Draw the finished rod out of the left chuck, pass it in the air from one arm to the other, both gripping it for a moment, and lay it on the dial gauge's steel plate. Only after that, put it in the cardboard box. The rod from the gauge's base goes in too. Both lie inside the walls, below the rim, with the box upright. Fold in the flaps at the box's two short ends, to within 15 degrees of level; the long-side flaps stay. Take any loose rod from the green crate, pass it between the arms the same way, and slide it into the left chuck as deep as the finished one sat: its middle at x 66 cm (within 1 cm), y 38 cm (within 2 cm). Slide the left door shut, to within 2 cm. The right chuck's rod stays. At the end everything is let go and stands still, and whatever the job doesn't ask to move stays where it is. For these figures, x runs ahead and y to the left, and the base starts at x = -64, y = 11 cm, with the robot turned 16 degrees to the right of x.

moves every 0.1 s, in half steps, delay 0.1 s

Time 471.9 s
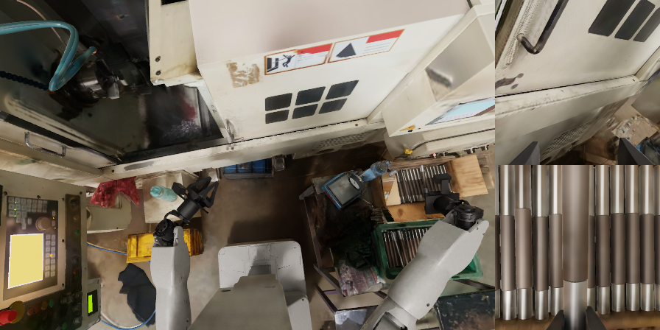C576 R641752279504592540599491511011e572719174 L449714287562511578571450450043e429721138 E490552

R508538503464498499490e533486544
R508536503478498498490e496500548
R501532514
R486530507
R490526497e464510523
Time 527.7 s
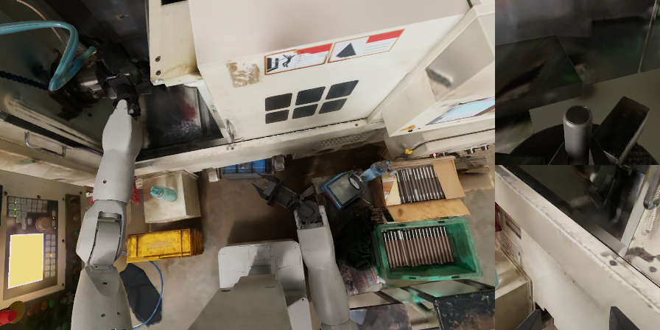C576 R483722290421530553552487585037e544722155 L353712391458533584505594465010e381684237 E490552

L492500497
L492500495
L492498497
L492500497
L494500496
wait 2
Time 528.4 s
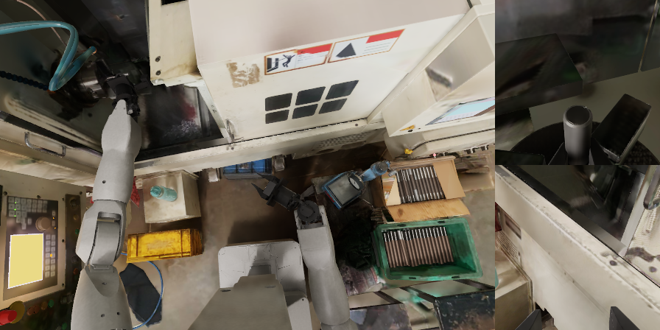C576 R483722290421530553552487585037e544722155 L352712391458533584506594466010e381684237 E490552

hold
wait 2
L500498500500500500528
L500496500500500500528
L502498500500500500523
L502500498498500500505
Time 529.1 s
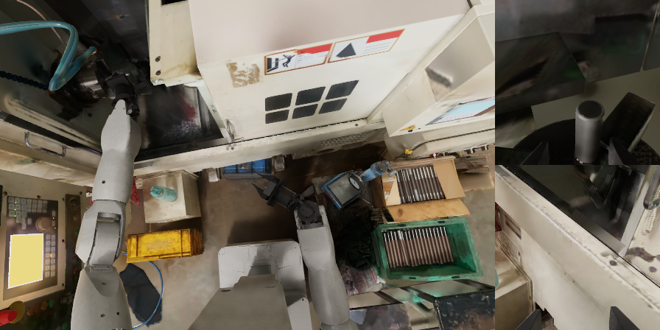C576 R483722290421530553552487585037e544722155 L352712391458533584506594466035e380684236 E490552

hold
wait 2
L513494489
L527488480
L543486461511498491500
L550492444519494485500
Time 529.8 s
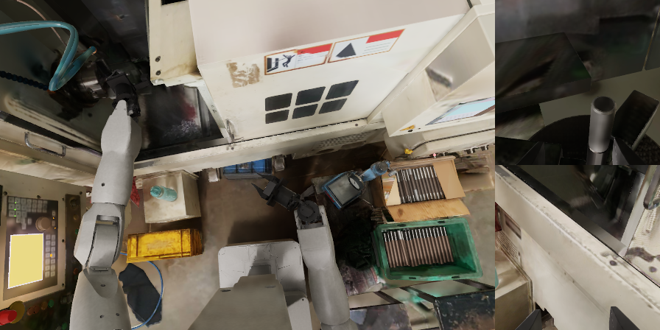C576 R483722290421530553552487585037e544722155 L355708389457531585507595468037e380686233 E490552

L549506436528490476500
L545514436532488472500
L541516437534486469500
L556516442536488467500
L560516445536488467500e592572447
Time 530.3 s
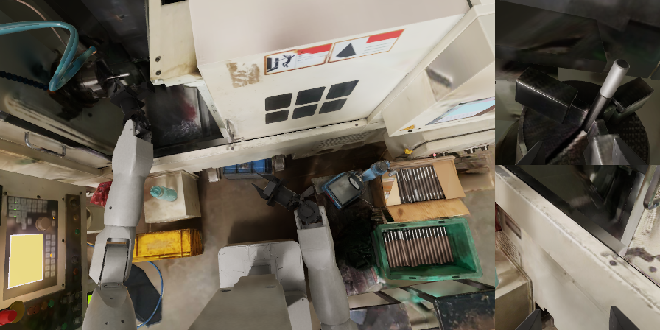C576 R483722290421530553552487585037e544722155 L361703374451514586528596500037e384700219 E490552

L558518446534490467500e603566450
L554510442538490467500
L552506438538488465500
L541502433536488465500
L533492429538488467500
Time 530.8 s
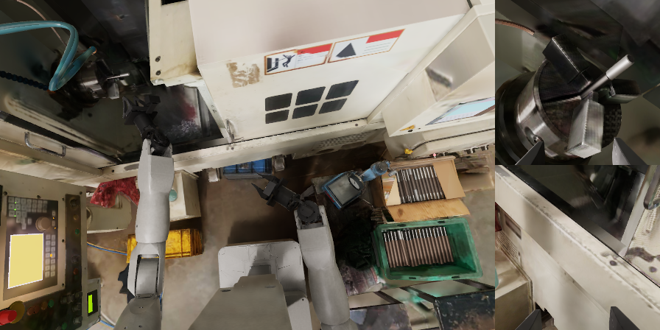C576 R483722290421530553552487585037e544722155 L370703360443499582550579536037e406715207 E490552

L518482418538488469500
L509480411538488467500
L491470402536488471500
L477466399532490474500
L462458398526490478500
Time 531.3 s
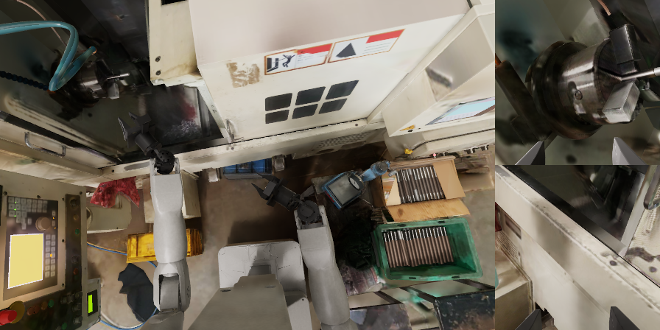C576 R483722290421530553552487585037e544722155 L370695338432489573561547564037e423722194 E490552

L454456399523490480500
L453454403523492482500
L453454403523492482500
L455456405523494482500
L455454403523494482500e504502450
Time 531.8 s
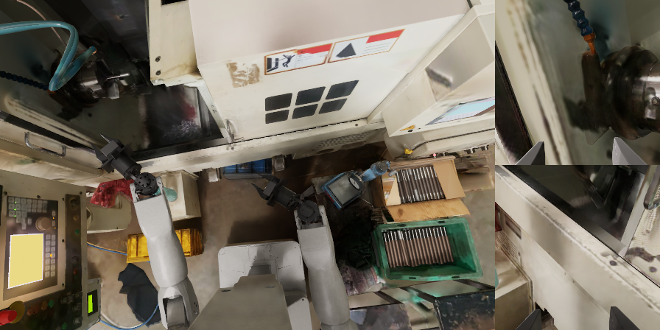C576 R483722290421530553552487585037e544722155 L357683314424486564561522576037e429724181 E490552

L457458411521492484500e497500454
L460460419517492487500
L470470442513496491500
L481476457512498493500
L497492482506500494500e491498485
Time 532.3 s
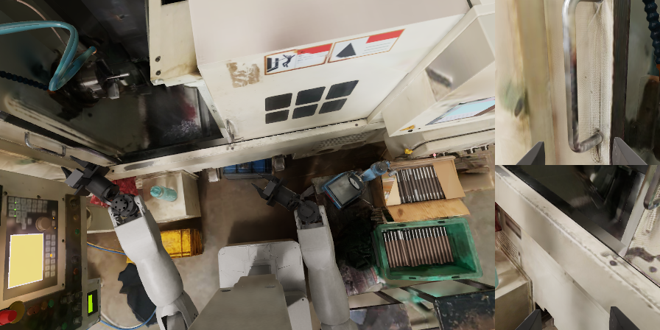C576 R483722290421530553552487585037e544722155 L346673294419485557557503582037e430725173 E490552

L502502496e489498489
hold
hold
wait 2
L487498509
L471494518
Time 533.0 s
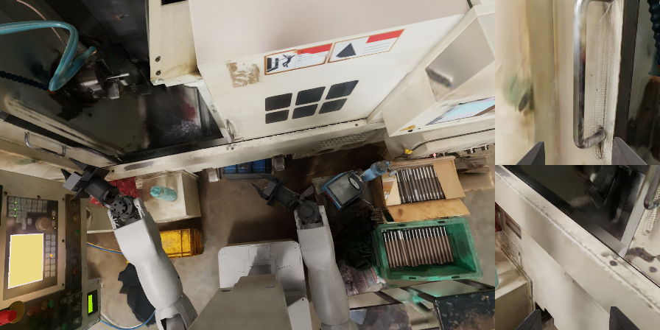C576 R483722290421530553552487585037e544722155 L346673293419486557557500582037e429725172 E490552

L450490532
L441480542
L449478540e453490548
L458480533
L471486520
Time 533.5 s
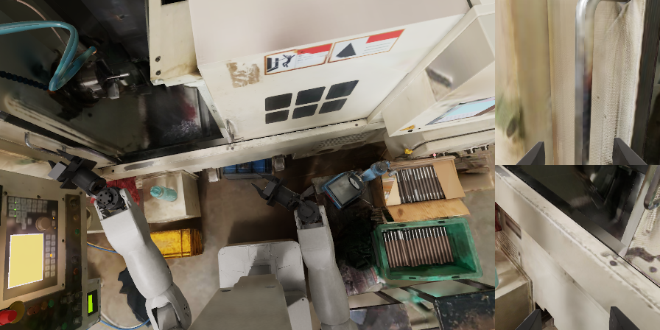C576 R483722290421530553552487585037e544722155 L335672300419487557557500582037e422724179 E490552

L481492513
L493494509500500500463
L496496504500500500463
L498494502500500500478
L498494500500500500487
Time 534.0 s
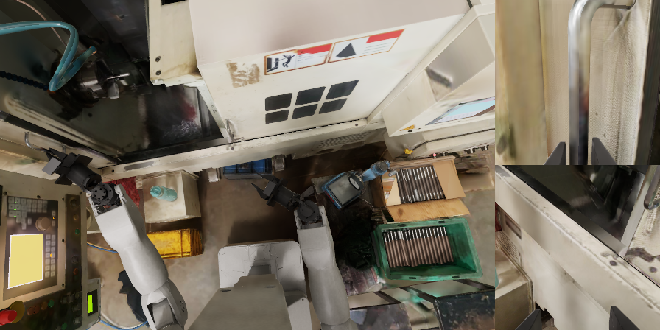C576 R483722290421530553552487585037e544722155 L332671303419486557558501582014e419724182 E490552

L498494500500500500487
L498496500500500500487
L498494500
L498496500
L498496500
L498496500
L498496500
L498496500
L498496500
L498496500
L498496500
L498496500
L498496500
L498496500
L498496500
L506496502
L512496503
L527496506
L536496505
L563496511
L589496516502506502490
L614492520502512502490
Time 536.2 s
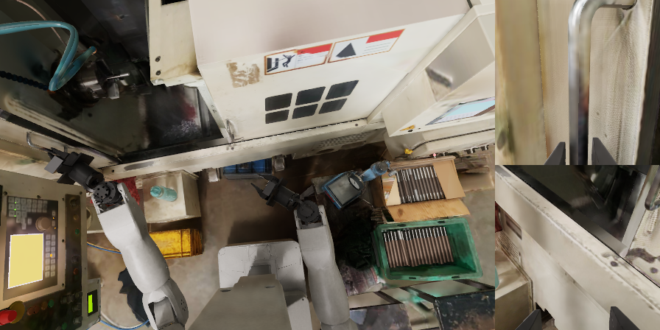C576 R483722290420530553551487585037e544722155 L335671303418487555556501583014e420724183 E490552

L624492520502514502490
L628494519502516502490
L624494520502518500490
L622494522502522500490
L622494522502524500490e512500469
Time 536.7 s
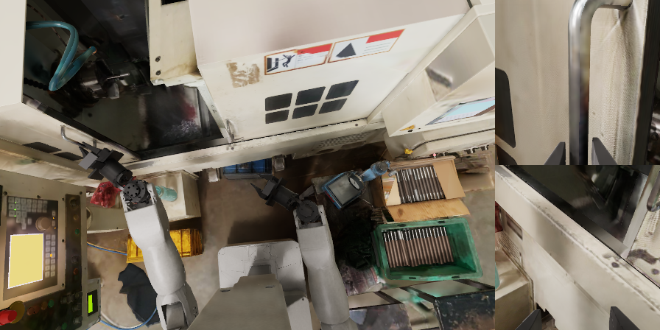C576 R482722290420530553551487585037e544722155 L360671307423487562563501578014e429725179 E490552

L626494524500528500490e502500468
L632496525500532500490
L634496525502534500490
L636494527502536500490
L638494529500536500490
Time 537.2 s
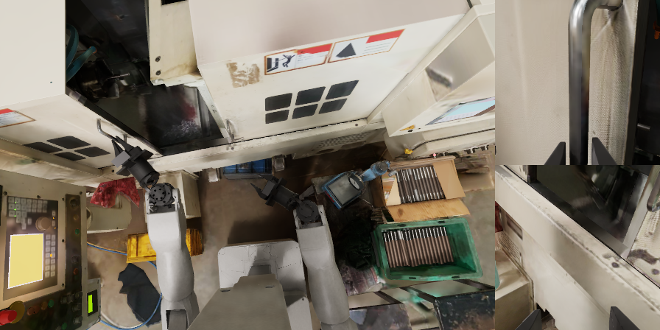C576 R482722290420530553551487585037e544722155 L385671312435487575575501566014e430725174 E490552

L642496529500536500490
L644496530500538500490e501498492
L646498530500538498490e500498496
L648498530500540498490
L646496530500540500490
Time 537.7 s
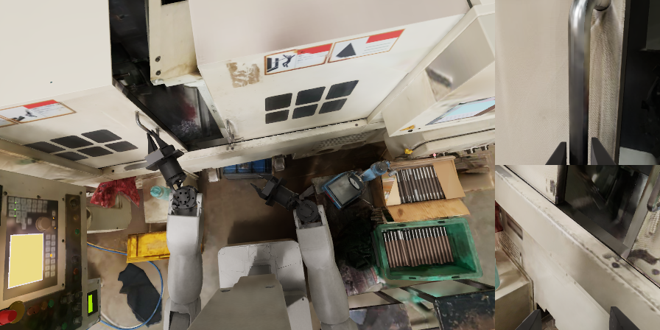C576 R482722290420530552551487585037e544722155 L411671316452486587587501549013e431725172 E490552

L644496531500538500490
L642496531500538498490
L626496528500532498490
L614496527500528498490
L588498522500518498490
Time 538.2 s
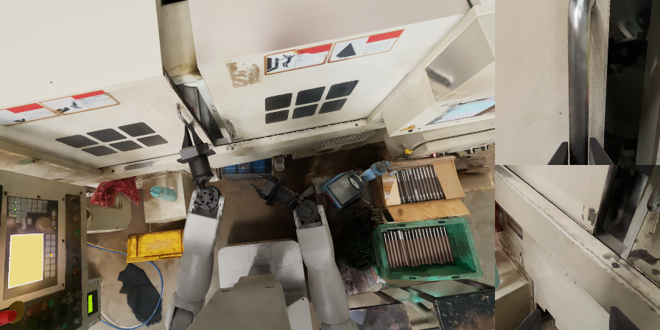C576 R482722290420530552551487585037e544722155 L439671321473486595596501527011e433725174 E490552

L563498518500510500490
L545498513e497496520
L531498510e491496519
L521496509500502500490
L513496507
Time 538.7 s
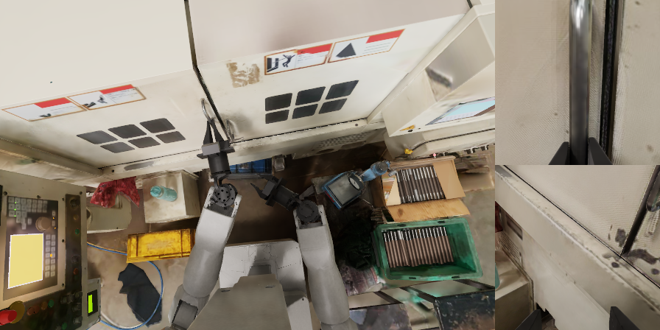C576 R482722290420530553551487585037e544722155 L453671324480486597598500520010e434725177 E490552

L509496507
L509496507
L508498505
L508496505
L509498507
L508498505
L508498505
L508498505
L509498507
L508498505
L508498505
L509498507
L508498505
L508498505500502500526
L508498505500502500526
L508496505500502500521
L504494498500500498505
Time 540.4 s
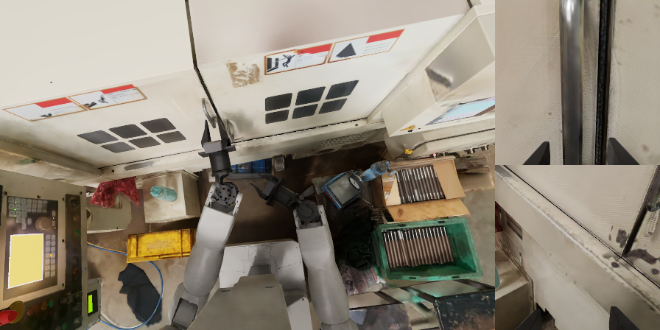C576 R482722290420530553551487585037e544722155 L454672325480487597598501520033e434725179 E490552

L504494496
L502496498
L500496498
L505500480
L507502459
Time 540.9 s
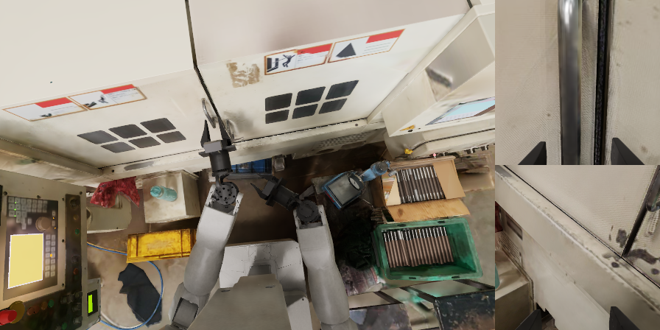C576 R482722290420530553551487585037e544722155 L454671325480487597598501520035e434725178 E490552

L514510435
Re500498502 L511514453e469500462
L506514447e465498456
L503506454
Re500498502 L498500468e474498476
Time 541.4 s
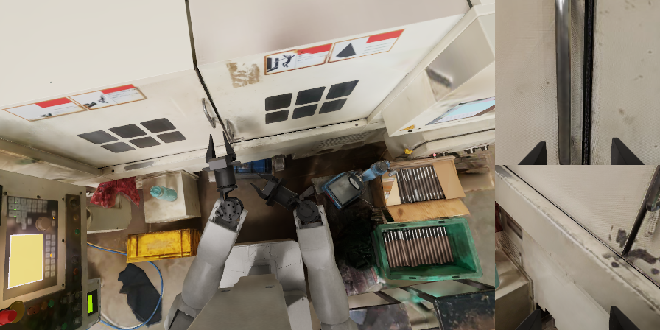C576 R482722290420530553551487585037e544722155 L457672313481487597598500520035e431725170 E490552

Re500498502 L503508488e464496498
L503504484
L497496488
L499496492
hold
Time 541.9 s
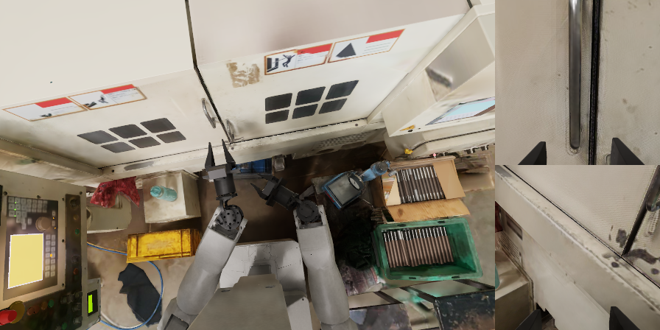C576 R482722290420530553551487585037e544722155 L457673309480487597598500520035e426725166 E490552

hold
hold
hold
hold
hold
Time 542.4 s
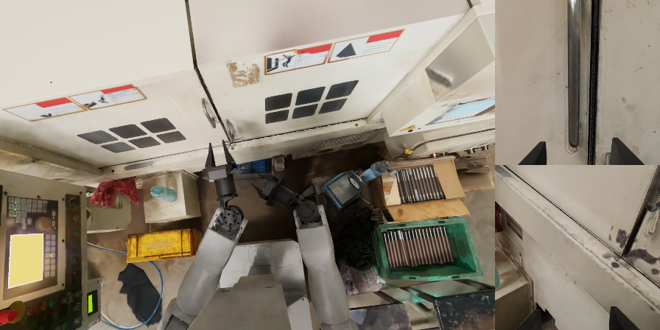C576 R482722290420529553551487585037e544722155 L458674309480487597598500520035e426725166 E490552

hold
hold
hold
hold
hold
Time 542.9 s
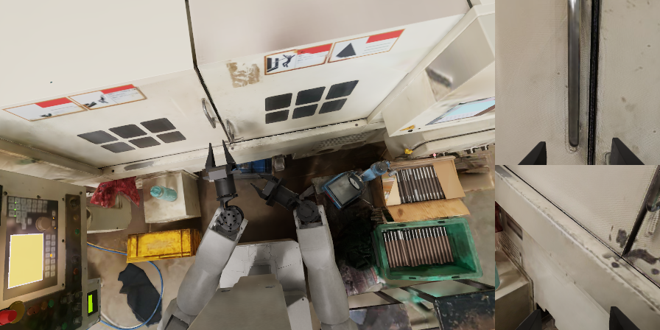C576 R482722290420529553551487585037e544722155 L458674308480487597598500520035e426725166 E490552

hold
hold
hold
hold
hold
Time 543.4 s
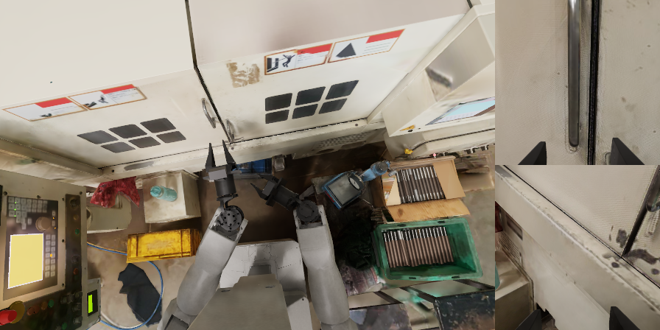C576 R482722290420529553551487585037e544722155 L458674308480487597598500520035e426725166 E490552

done
